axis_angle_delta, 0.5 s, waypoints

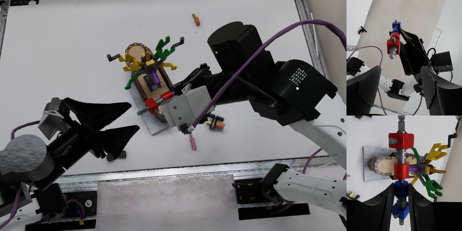R 206 -49 290, 15 78 -61, 72 33 60, 21. L 144 58 318, 69 -70 -21, 36 7 93, 66. Camera -30 -28 804, 33 -1 -94, -7 -100 -1

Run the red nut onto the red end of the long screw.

right position: 9.9 4.6 5.1; rotation: 0.07 -0.92 -0.38 18.5; gripper: 0.0
left position: 2.3 -0.5 -0.6; rotation: 0.79 -0.37 -0.49 12.8; gripper: 6.7
